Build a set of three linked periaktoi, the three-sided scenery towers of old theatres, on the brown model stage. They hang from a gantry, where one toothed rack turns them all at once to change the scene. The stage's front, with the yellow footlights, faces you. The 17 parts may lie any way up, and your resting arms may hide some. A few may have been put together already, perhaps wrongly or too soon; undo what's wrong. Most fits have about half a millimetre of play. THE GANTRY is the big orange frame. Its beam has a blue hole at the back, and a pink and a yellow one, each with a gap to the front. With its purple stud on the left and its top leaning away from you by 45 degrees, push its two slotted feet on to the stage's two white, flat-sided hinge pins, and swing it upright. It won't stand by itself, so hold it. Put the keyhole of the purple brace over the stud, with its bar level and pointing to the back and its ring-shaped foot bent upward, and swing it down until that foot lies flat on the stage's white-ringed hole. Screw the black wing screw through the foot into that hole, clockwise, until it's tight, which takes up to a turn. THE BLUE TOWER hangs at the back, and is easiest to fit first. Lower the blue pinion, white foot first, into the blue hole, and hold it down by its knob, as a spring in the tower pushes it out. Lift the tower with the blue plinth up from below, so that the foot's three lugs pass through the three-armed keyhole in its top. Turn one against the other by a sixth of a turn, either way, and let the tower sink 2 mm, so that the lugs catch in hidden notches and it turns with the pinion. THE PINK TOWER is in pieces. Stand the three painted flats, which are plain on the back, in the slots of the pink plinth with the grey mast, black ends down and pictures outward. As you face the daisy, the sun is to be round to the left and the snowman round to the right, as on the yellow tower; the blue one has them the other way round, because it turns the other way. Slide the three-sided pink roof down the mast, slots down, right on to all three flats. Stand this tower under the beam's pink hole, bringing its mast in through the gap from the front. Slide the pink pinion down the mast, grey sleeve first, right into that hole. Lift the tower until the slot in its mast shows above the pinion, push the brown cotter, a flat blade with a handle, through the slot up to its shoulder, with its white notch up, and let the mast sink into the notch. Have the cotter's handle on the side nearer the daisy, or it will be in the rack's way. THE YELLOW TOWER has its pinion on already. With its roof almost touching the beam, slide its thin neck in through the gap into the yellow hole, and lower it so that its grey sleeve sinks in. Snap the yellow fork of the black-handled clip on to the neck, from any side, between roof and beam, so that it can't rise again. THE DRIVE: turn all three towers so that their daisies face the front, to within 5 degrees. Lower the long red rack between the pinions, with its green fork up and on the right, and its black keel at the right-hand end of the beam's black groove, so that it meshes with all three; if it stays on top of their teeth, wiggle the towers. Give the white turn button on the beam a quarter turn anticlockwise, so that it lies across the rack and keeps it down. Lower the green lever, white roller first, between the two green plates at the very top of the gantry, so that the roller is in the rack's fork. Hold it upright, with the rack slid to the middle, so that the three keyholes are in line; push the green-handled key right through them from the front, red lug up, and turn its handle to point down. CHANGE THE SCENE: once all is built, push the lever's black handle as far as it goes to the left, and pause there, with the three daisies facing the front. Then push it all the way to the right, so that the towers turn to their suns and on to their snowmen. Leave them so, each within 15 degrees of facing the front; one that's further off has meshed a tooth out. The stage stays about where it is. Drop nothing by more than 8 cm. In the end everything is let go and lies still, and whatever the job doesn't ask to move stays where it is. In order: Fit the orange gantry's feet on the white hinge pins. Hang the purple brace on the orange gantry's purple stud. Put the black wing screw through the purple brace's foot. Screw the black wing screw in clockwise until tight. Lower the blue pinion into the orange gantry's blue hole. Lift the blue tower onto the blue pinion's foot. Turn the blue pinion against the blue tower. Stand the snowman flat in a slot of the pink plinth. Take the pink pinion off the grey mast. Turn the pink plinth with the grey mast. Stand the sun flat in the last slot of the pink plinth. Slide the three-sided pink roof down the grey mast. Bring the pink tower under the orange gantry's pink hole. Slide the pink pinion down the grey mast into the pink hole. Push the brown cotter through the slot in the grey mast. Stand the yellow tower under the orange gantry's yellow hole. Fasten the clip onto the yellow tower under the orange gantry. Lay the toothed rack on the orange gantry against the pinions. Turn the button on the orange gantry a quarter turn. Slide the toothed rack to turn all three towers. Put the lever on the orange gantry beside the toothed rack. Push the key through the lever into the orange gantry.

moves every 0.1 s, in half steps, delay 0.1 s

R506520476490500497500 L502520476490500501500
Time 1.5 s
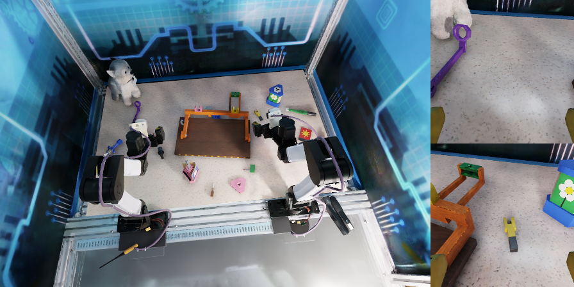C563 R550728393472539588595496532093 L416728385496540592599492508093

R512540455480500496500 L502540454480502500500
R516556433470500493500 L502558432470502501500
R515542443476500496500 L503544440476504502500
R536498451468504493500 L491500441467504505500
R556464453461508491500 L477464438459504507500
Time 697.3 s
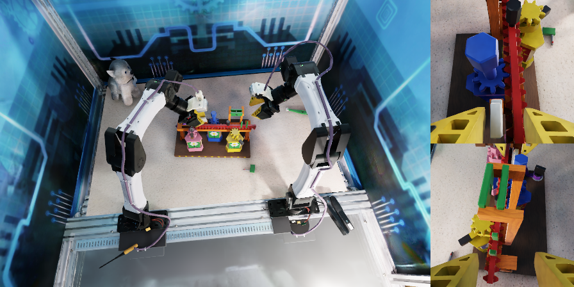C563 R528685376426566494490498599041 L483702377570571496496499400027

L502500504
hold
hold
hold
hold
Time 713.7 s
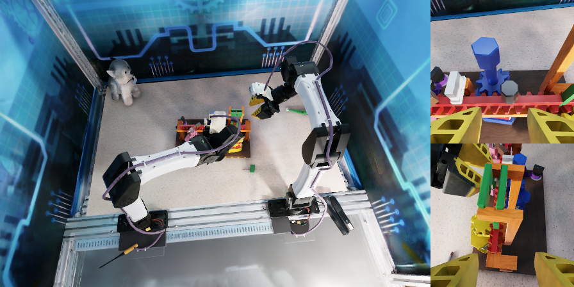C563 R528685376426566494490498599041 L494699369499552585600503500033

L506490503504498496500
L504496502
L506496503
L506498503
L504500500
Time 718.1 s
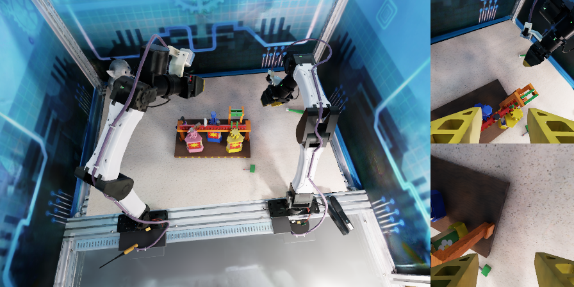C563 R550707398461592499589538524041 L481645376560557556579468447033

R560530531482558474500 L497494488500506498500
R562530531484558475500 L499494490
R562530531484558475500 L499492492
R564530530486560475500 L499494494
R564530528486560475500
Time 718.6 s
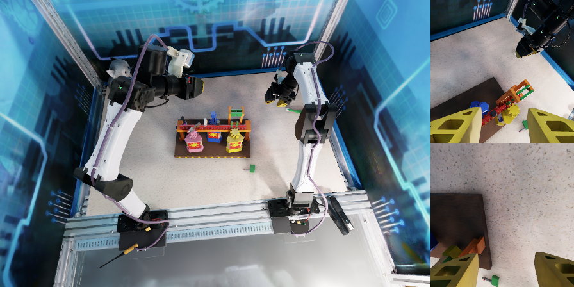C563 R557712403470596500595529492041 L481644374563556554577467445033

R564528526486560475500
R566528530488560473500 L500506504
R568528528488560473500 L500506504
R568530522488560473500 L500506504
R569528520490560473500 L500506504
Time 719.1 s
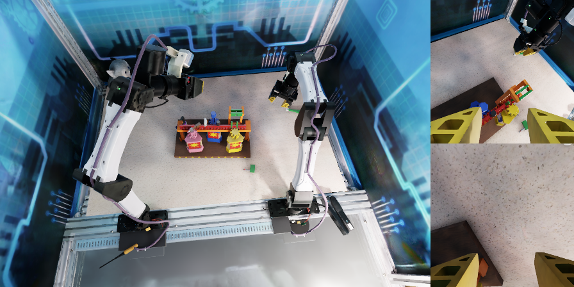C563 R563717407480598500590519460041 L481643374563556554577467444033

R569528518490560473500 L500506502
R569526520492560471500 L500506502
R571528520492562471500 L500504504
R573528518492562471500
R573528516494562471500
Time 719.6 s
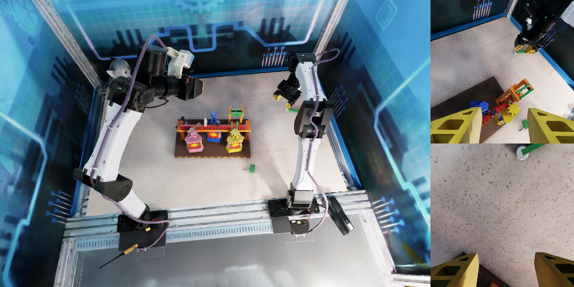C563 R570721410490599499573507432041 L481644374563556554577467445033

R573526514495562469500
R573526512497562470500
R573524514499560470500
R575526512499560470500
R577524515501562468500
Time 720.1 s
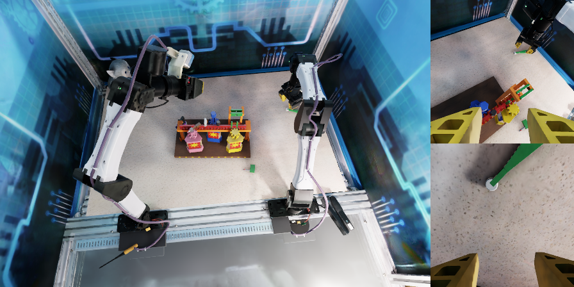C563 R578726413500600498548498412041 L481644374563556554577467445033

R577524515501562468500
R577524513503562468500
R577524513503560468500
R578524509503560468500
R577522511505560466500
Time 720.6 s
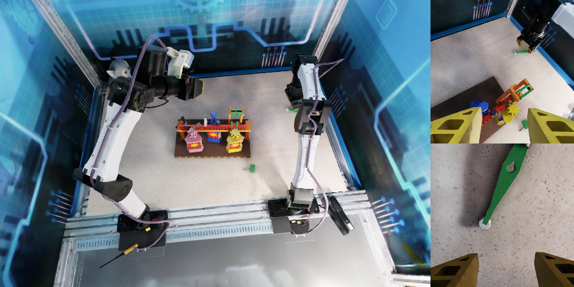C563 R585730416510599497516495401041 L481644374563556554577467445033

R574522504503556468500
R568520502503550470500
R562516501502542472500
R556516497500532476500
R552514498500526478500
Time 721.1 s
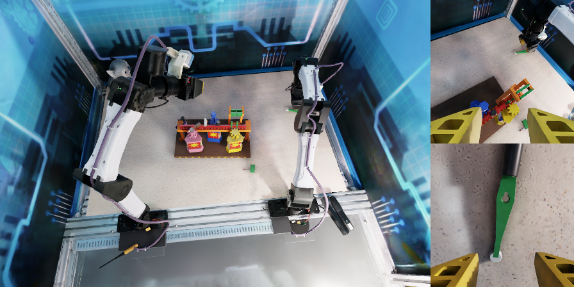C563 R592734417518598495489497401041 L481644374563556554577467445033

R550516498498522480500
R546516498498518480500
R547516496498518482500
R545514492496518482500
R545512492496516482500
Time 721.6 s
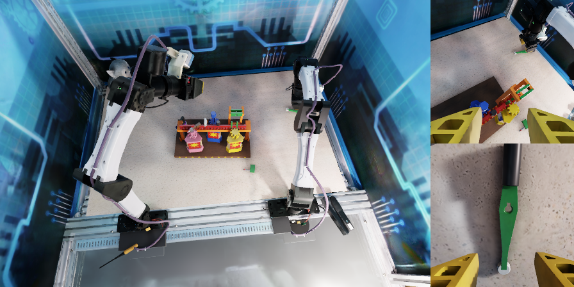C563 R594736418521598495480499402041 L481644374563556554577467445033

R541512491495512484500
R537506489495510484500
R537504489495508486500
R537504489495506486500
R535504489495506486500
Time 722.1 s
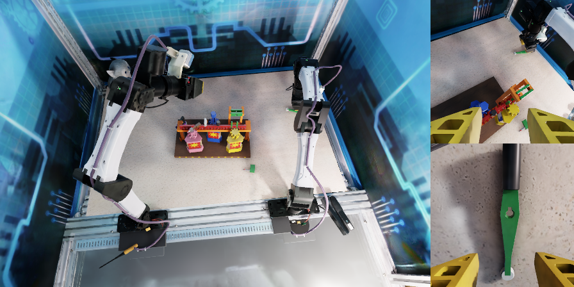C563 R595737419522597494476500403041 L481644374563556554577467445033

R531504491495506486500
R523506492495504490500
R510506495495502494500
R504504496
hold
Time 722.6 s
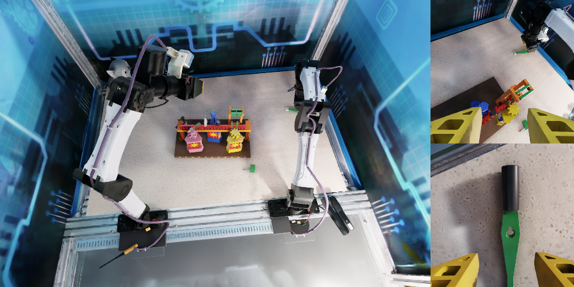C563 R599738418528596492473499404041 L481644374563556554577467445033

R498492498
R498492500
R498494500
R498496500
R498496500
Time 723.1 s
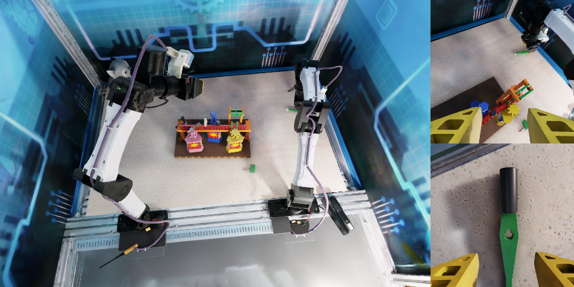C563 R600738417528595491473499404041 L481644374563556554577467445033

R498496500
R498496500
R498496500
R498496502
R501510510506500497500
R504522518510500495500
R506518521511500493500
R510504525515500493500
R512496523515500493500
R509498513510500495500
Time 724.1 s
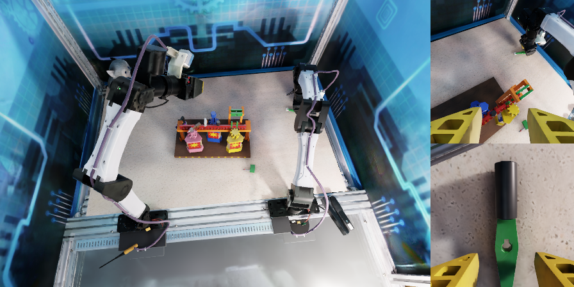C563 R600745416529595488473496404041 L481644374563556554577467445033

R509494511510500495500
R511486511512500495500
R511488509510500495500
R511490509508500497500
R511494507506500497500
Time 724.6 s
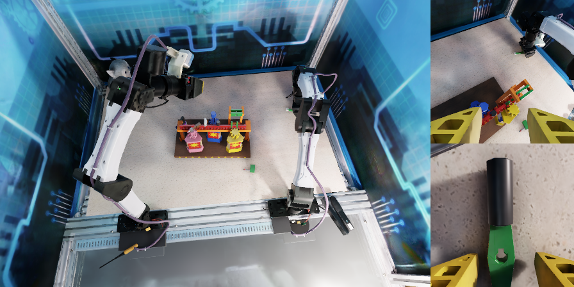C563 R600747415530595488473496404041 L481644374563556554577467445033

R514500505506500497500
R514500505506502499500
R512498505506502499500
R512498505
R509498507
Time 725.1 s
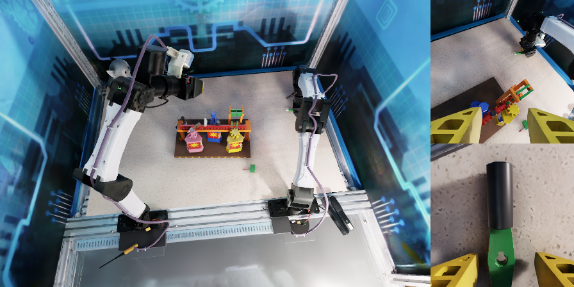C563 R601747415530595488473497404041 L481644374563556554577467445033

R507498507
R507498507
R507498507
R507498507
R504498504
hold
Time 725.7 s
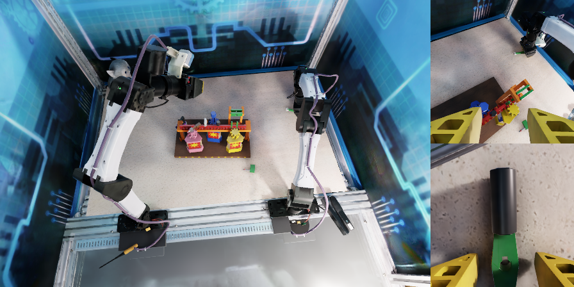C563 R602748416530595490472498404041 L481644374563556554577467445033

hold
hold
hold
R498498502500498500460
R498498502500498500460
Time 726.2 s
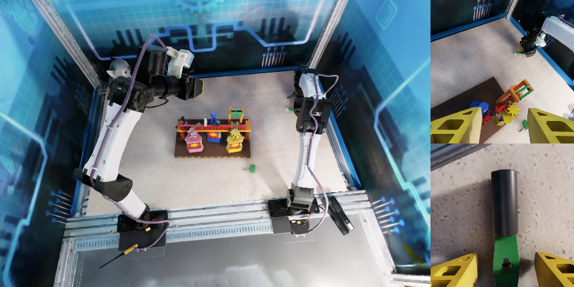C563 R602748416531595490472499404030 L481644374563556554577467445033

R498498500498498500481
R498498498498498500482
R498498500498498500482
R497482494
R493466489494498499490
R495452494496498500490
R496440502500498500490
R498458502
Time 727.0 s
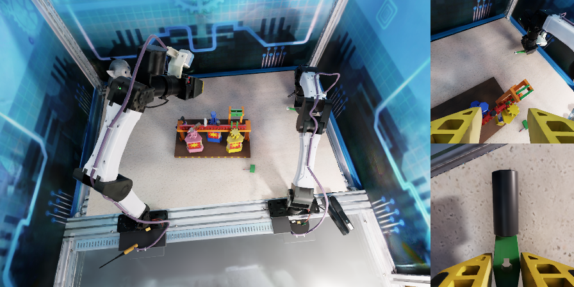C563 R602744416531595491472500404019 L481644374563556554577467445033

R495478494
R493494487494498499490
R493498489494498499490
R495498492
R497498492
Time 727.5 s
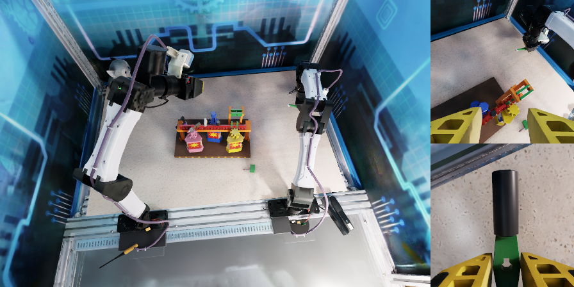C563 R602740417531595492472501404019 L481644374563556554577467445033

R499498492
R498498496
hold
hold
hold
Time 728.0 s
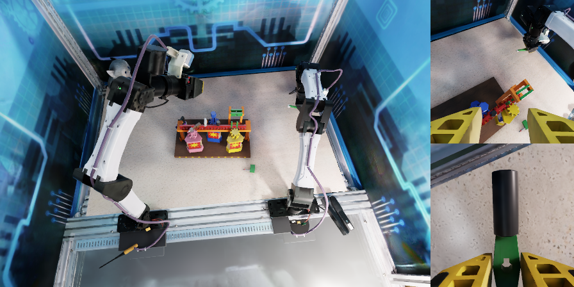C563 R602740415531595490472499404019 L481644374563556554577467445033

hold
R500498504
R486494521508488503490 L509504507
R475488538514476503490 L521508514502500498500
R451478552520466504490 L527516518
R431464560526458506490 L529524516498502500500
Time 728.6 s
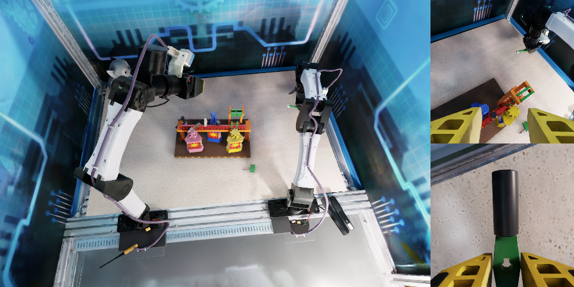C563 R601740417532595492477499403019 L482644375563555555577467445033

R439462551524466506490 L523528510
R435452553527466508490 L522528502494502501500
R431452550527466508490 L516522497
R438462543525470510490 L513518493
R426458544527466510490 L511516493
